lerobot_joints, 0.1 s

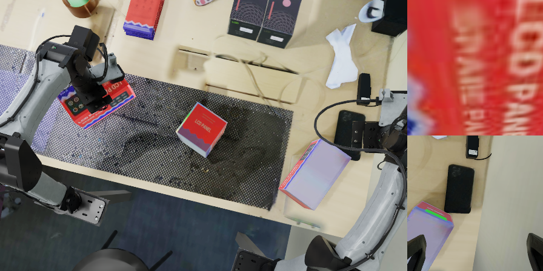R joints -9 113 127 -83 9 -28, 425 -401 262, 34 -21 -92, 25 -92 30, 98. L joints 3 103 81 -71 0 40, 318 331 102, -5 0 -100, -59 -80 3, 90. Camera 171 -45 1035, 14 5 -99, 33 -94 0
{"right_j1.pos": -8.5, "right_j2.pos": 112.7, "right_j3.pos": 127.3, "right_j4.pos": -82.6, "right_j5.pos": 9.0, "right_j6.pos": -27.7, "right_grip.pos": 100, "left_j1.pos": 3.5, "left_j2.pos": 103.5, "left_j3.pos": 81.3, "left_j4.pos": -70.7, "left_j5.pos": -0.5, "left_j6.pos": 40.0, "left_grip.pos": 92}

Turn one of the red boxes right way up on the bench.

{"right_j1.pos": -8.5, "right_j2.pos": 112.7, "right_j3.pos": 127.3, "right_j4.pos": -82.6, "right_j5.pos": 9.0, "right_j6.pos": -27.7, "right_grip.pos": 100, "left_j1.pos": 1.6, "left_j2.pos": 102.4, "left_j3.pos": 84.7, "left_j4.pos": -73.1, "left_j5.pos": -0.7, "left_j6.pos": 23.6, "left_grip.pos": 80}
